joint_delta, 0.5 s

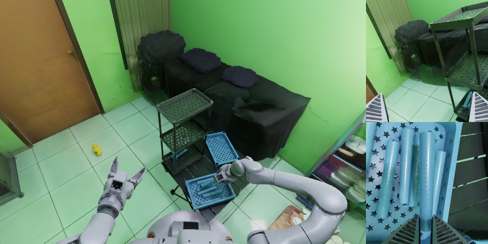R joints 101 -58 -152 -138 31 -27 43, 450 -156 99, 28 19 -94, 83 45 34, 15. L joints 137 50 -168 -142 -167 65 39, 290 291 486, 94 -1 -34, -11 -96 -27, 119. Camera -125 59 1187, 70 2 -72, 5 -100 2

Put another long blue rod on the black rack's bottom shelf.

R478452486475422514440485
